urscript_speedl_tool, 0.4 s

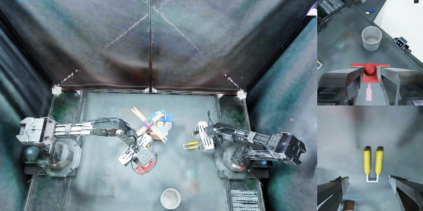R 247 1169 341, -29 96 -4, 18 1 -98, 60. L -26 935 183, 41 81 -42, -71 -1 -71, 19. Camera 1228, 3 90 43, 100 -3 0

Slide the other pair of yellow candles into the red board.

speedl(in_tool([0.007, 0.000, 0.024, 0.01, 0.02, 0.02]), a=5) # right
rq_move(0) # right
speedl(in_tool([0.000, 0.000, 0.000, 0.00, 0.00, 0.00]), a=5) # left
rq_move(255) # left
